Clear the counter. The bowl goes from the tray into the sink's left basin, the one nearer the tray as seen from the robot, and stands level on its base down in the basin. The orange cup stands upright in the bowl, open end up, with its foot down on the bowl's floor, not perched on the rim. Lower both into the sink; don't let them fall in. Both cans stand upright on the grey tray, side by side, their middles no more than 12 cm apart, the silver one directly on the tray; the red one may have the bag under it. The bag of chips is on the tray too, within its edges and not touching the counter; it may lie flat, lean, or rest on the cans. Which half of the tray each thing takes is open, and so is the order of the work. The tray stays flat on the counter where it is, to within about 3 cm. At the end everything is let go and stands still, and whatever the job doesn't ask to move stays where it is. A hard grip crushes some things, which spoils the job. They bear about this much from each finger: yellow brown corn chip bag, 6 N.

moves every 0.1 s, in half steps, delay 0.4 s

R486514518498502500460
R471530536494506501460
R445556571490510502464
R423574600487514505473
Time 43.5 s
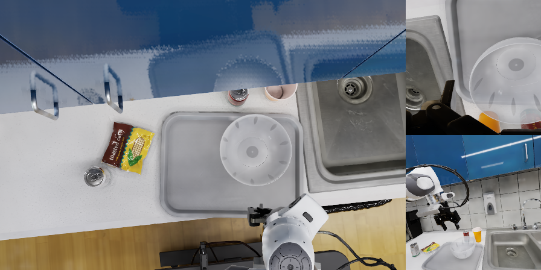C584 R545776235512597521401511505087e528688105

R406590625483518506483
R399602639481520507493
R397608646479520507500
R396612650480522509500
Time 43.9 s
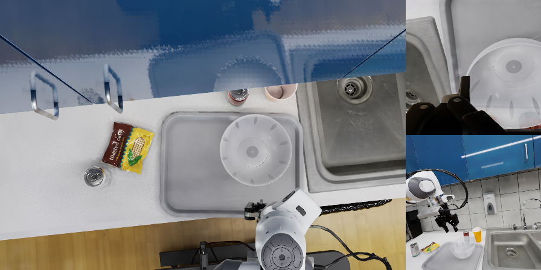C584 R541780239512597519401511506060e528685112

R401608645481522509500
R404602642483522508500
R420584620485518508500
R435566598489514507500
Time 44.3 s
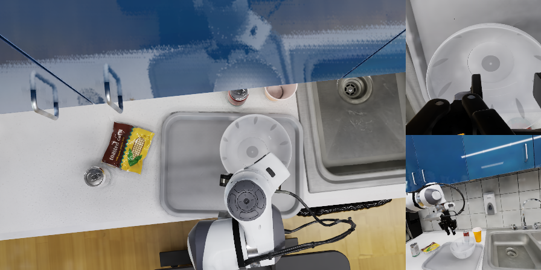C584 R527793254512599510401511513048e527677141

R459538563493510504500
R476514537495508503500
R488498517496506501500
R491490506496506501500
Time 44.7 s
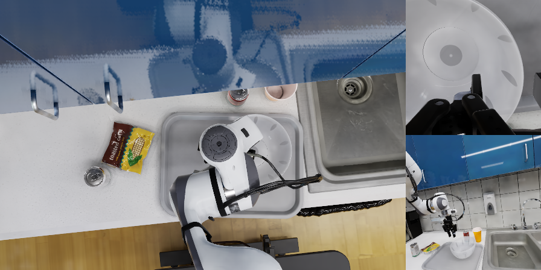C584 R515808271510600501402509520048e525680169

R492490502496506501500
R494492499496506501500
R494494499
R496498499
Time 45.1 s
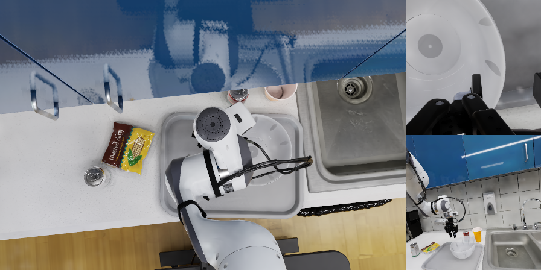C584 R512812278509600499403508522048e525683179

hold
hold
hold
hold
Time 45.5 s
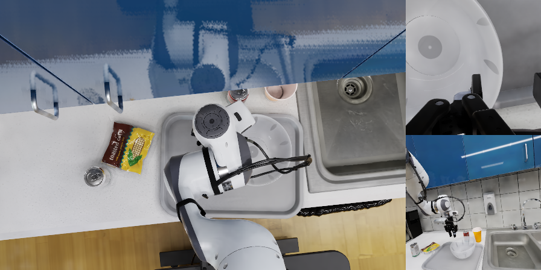C584 R511811278508600498403509524048e525683179

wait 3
R500520502
R503542503
R505564505
R507578511
R509576512
R513570511506498499500
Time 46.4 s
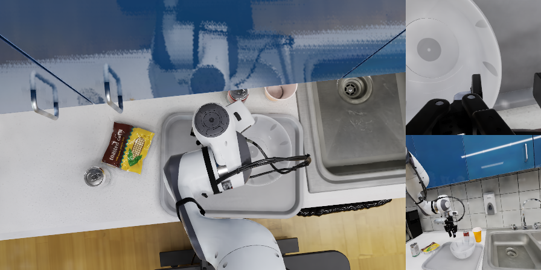C584 R511812277508600497403509524048e524684180

R513546513508498498460
R513526511507496496460
R513510511507496496460
R513500511507496496465
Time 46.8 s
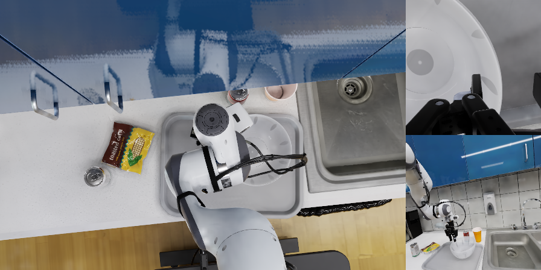C584 R510822277507600494403508525048e524686186

R513498511509496496474
R513500511509496496484
R512478505505498497493
R508456500504500499493
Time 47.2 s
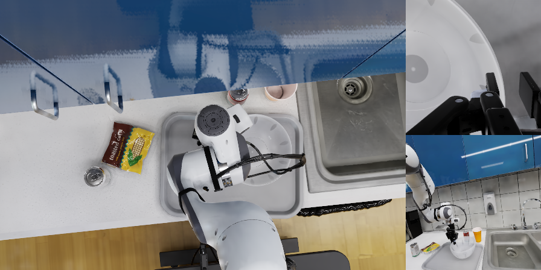C584 R510827277506600494403508525020e524688189

R505440497502500500494
R505426495
R504440489
R503456485
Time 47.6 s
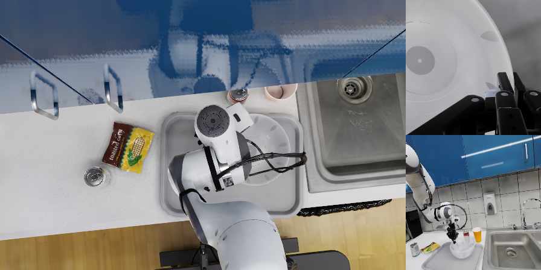C584 R511826279508600497403508524006e524688188

R500474484
R500486482
R500490482
R500490482
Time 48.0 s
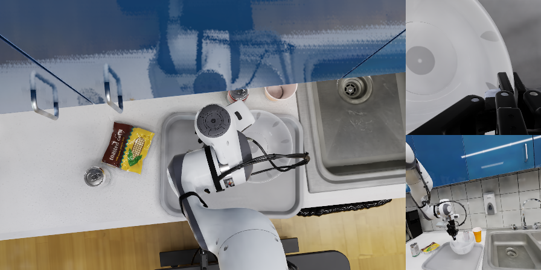C584 R512819280508600500403508525006e525686185

R498488484
R497488488
R496492493
R497496495
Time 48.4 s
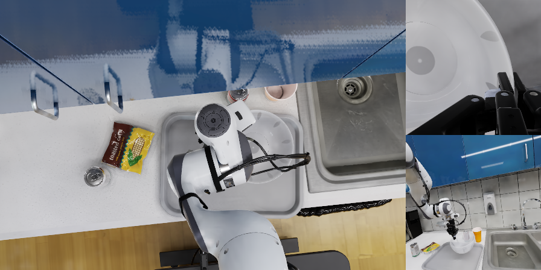C584 R512818280509600499403509525006e525685184

R497502497
R498504499
hold
hold
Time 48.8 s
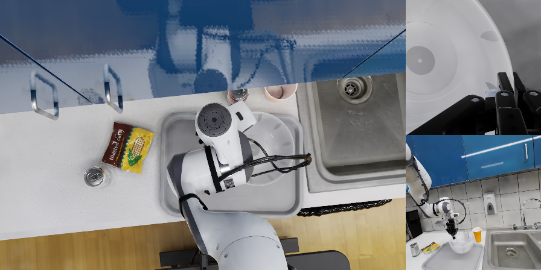C584 R512816279508600497403509525006e525685183

hold
hold
R528500504502502500494
R554500504502506500494
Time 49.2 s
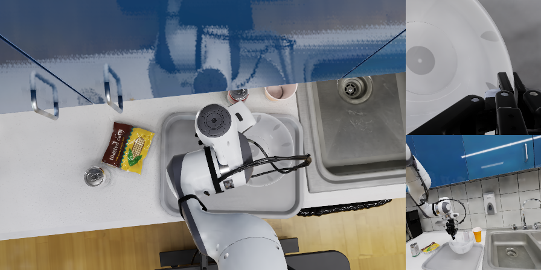C584 R512816278508600497403508524006e525685182

R602500507500510500494
R640498508500514500494
R667496518500518500494
R675496526502520500494
R672496541502520500494
R666500557500518500494
R663506570498518500494
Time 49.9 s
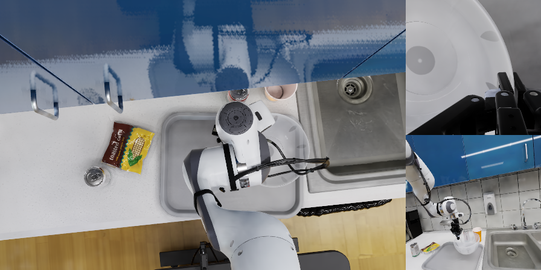C584 R526816279508600496405509529006e528685183

R663512580496518499494
R664516586496518499494
R667518588496518499494
R669520589496520499494
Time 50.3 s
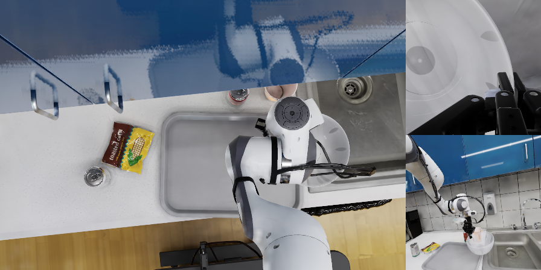C584 R552814282507600497408508539006e534686184

R671520589496520499494
R663542589496520499494
R654562587496520499494
R622598574496512499494
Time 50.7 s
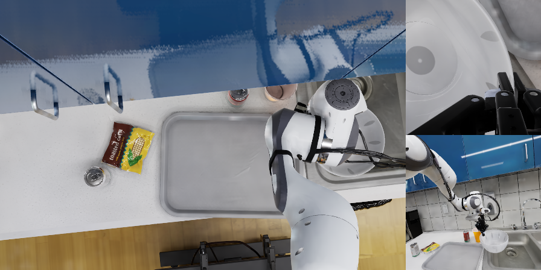C584 R577813291507600496412508548006e541692193

R593628562496506499494
R556648546
R534656537
R522652534
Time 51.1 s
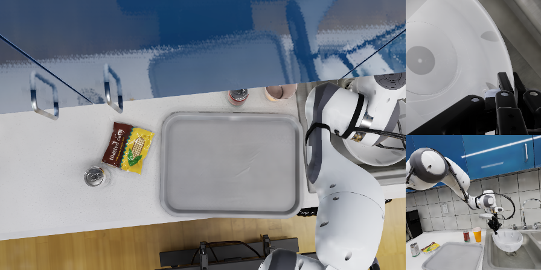C584 R599816300505600495418507557006e549703203

R520648532
R520622530503500495494
R519600528505500495494
R519572526505500495494
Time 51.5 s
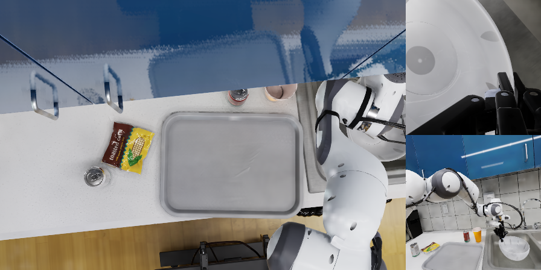C584 R607836304504600491419508558006e556718212

R518554523505502495494
R515536519503502495494
R514526517
R514520515
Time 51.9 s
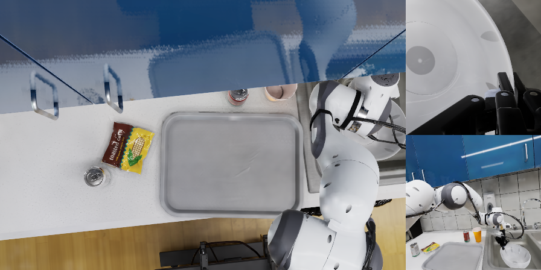C584 R607853305504600491419509557006e557729217

R513518513
R513516511503502497540
R511516510503502497540
R511516510503502497540
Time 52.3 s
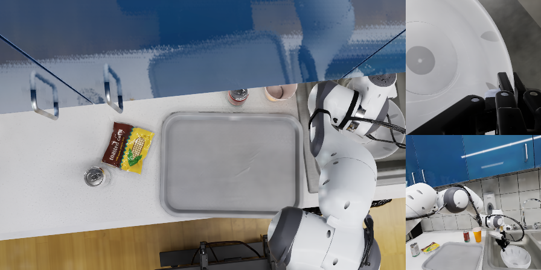C584 R608856306504600491418509557006e558732218

R508514506501502498531
R503510505501502498521
R503504503500502498512
R500500500
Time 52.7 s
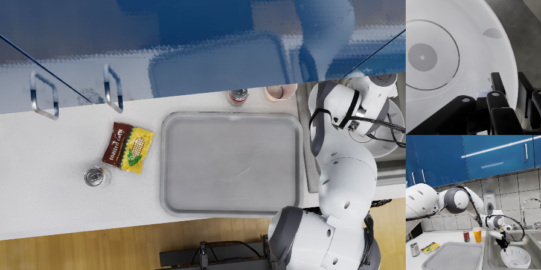C584 R609856307505600492419508557022e558733219

hold
R500496498
R499496496
R499498496
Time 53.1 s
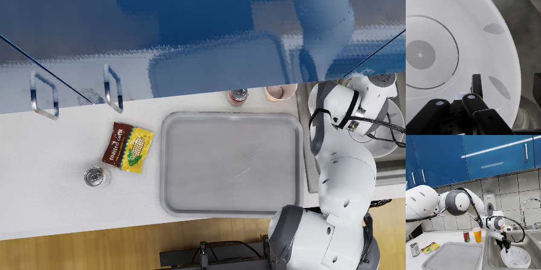C584 R609858308505600493419508558048e559735219

R499498496
R499498496
R499498496
R499498496
R499498496
R501498494
R501498494
R501498494
R499498494
R499498496
hold
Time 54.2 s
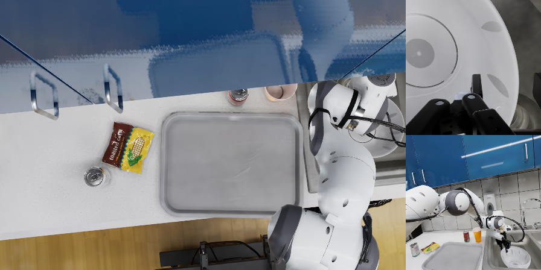C584 R609858308506600493419509558048e558735219

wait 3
R500472498
R500448500500498500500
R498402499
R497368497500496498500
R494340493500494498500
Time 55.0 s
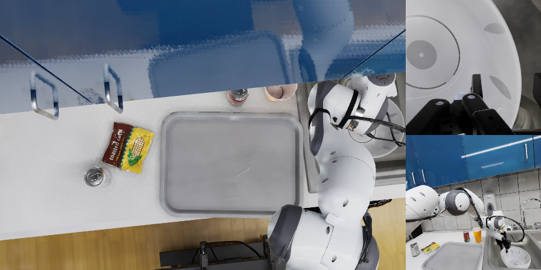C584 R609858308506600492419509558048e558735219

R491328488500492498500
R469330489500492498500
R449340492500490498500
R408372501498490500500
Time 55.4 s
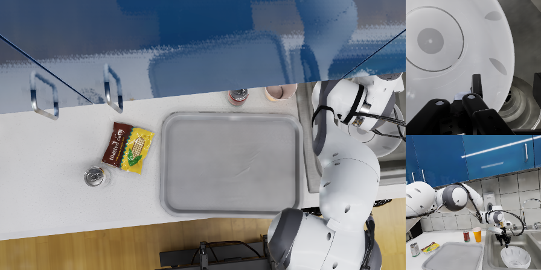C584 R610845310507599493419510558048e557728217

R377402509498490499500
R351438515498492499500
R338462520500492498500
R334480521500494498494
